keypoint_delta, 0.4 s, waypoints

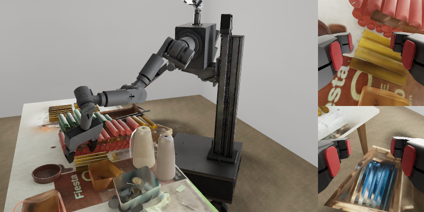R -206 788 2519, -69 66 30, 39 0 92, 106. L -423 788 1417, -28 78 56, 79 -15 60, 106. Base. Head 44 48. Camera 863, 0 34 94, 100 0 0

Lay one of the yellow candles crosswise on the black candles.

R500500499499499500499500501 L498522500501499501500499501 B500500500
